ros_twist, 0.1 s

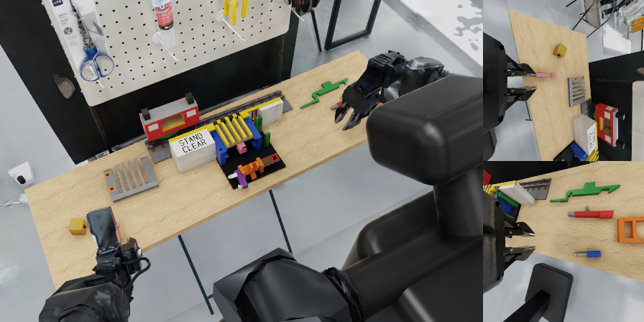R 458 -248 185, 9 28 -96, -97 -21 -15, 23. L 396 401 152, 66 -13 -74, -16 -99 4, 24. Camera -75 335 1080, 50 -26 -83, -45 -89 0

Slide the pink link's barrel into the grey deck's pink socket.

right_twist: {linear: {x: 0.012, y: -0.162, z: -0.022}, angular: {x: -0.02, y: 0.18, z: 0.06}}
right_gripper: {position: 0.024}
left_twist: {linear: {x: 0.027, y: 0.050, z: 0.004}, angular: {x: 0.06, y: -0.06, z: 0.06}}
left_gripper: {position: 0.024}
